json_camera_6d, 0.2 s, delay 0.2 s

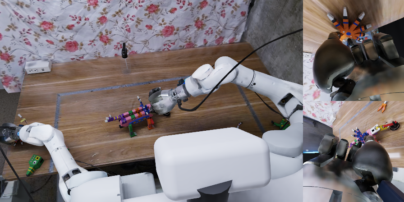R 23 10 1052, -16 -4 99, 90 -42 13, 16, tips 3 -158 236, 4 -180 236, 9 -149 145, 31 -152 139, 49 -153 126. L -660 148 1204, -12 19 98, -97 19 -15, 27, tips -33 153 226, -31 189 223, -17 158 128, 3 162 122, 21 171 111. Camera 1060, 0 -62 -78
{"right": {"position": [0.023, 0.010, 1.052], "rotation": [-0.404, -0.909, -0.102, 0.900, -0.415, 0.131], "gripper": 0.016, "thumb": [0.003, -0.158, 0.236], "index": [0.004, -0.180, 0.236], "middle": [0.009, -0.149, 0.145], "ring": [0.031, -0.152, 0.139], "little": [0.049, -0.153, 0.126]}, "left": {"position": [-0.660, 0.148, 1.204], "rotation": [0.217, 0.963, -0.158, -0.969, 0.193, -0.153], "gripper": 0.027, "thumb": [-0.033, 0.153, 0.226], "index": [-0.031, 0.189, 0.223], "middle": [-0.017, 0.158, 0.128], "ring": [0.003, 0.162, 0.122], "little": [0.021, 0.171, 0.111]}}

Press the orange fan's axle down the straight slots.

{"right": {"position": [0.023, 0.010, 1.052], "rotation": [-0.404, -0.909, -0.102, 0.900, -0.415, 0.131], "gripper": 0.018, "thumb": [0.003, -0.159, 0.236], "index": [0.004, -0.180, 0.236], "middle": [0.009, -0.149, 0.145], "ring": [0.031, -0.152, 0.139], "little": [0.049, -0.153, 0.126]}, "left": {"position": [-0.661, 0.148, 1.214], "rotation": [0.209, 0.966, -0.150, -0.971, 0.187, -0.146], "gripper": 0.030, "thumb": [-0.033, 0.153, 0.226], "index": [-0.031, 0.189, 0.223], "middle": [-0.017, 0.158, 0.128], "ring": [0.003, 0.162, 0.122], "little": [0.021, 0.171, 0.111]}}
